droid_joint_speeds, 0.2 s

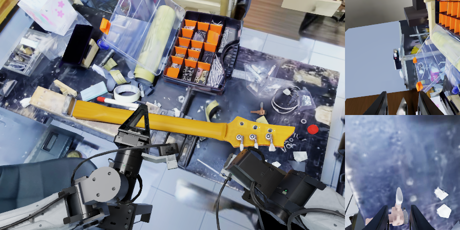R joints 59 87 45 -39 11 -14, 164 -99 41, 24 3 -97, 92 -32 22, 22. L joints -57 38 8 28 -54 96, 238 193 218, 100 -5 -2, -2 14 -99, 30. Camera 70 40 721, 32 16 -93, 20 -97 -10

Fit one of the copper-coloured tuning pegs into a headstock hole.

[-0.02, 0.08, -0.05, 0.13, 0.00, -0.02, 0.77, 0.00, 0.00, 0.00, 0.02, 0.00, 0.00, 0.69]
